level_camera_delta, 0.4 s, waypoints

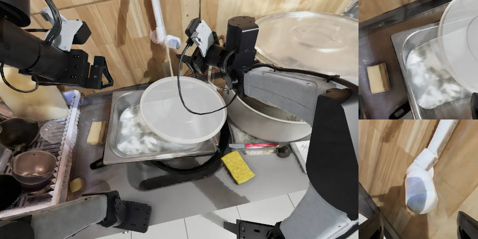R -7 314 451, -76 12 64, 55 -41 73, 69. L -238 260 277, 6 89 45, 99 1 -16, 98. Camera 716, -7 86 51, 100 9 0

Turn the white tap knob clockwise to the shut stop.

R463502535507487509499
